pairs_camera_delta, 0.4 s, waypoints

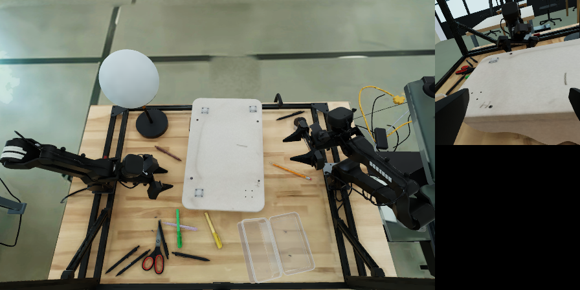R 253 15 909, -97 23 8, -13 -74 66, 80. L -202 136 1040, 79 18 59, -38 -61 69, 80. Camera 1023, -1 -44 -90

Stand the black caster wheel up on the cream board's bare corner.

R: position x=+46 y=-76 z=+69 rotation rx=+18.3 ry=+7.6 rz=-18.1
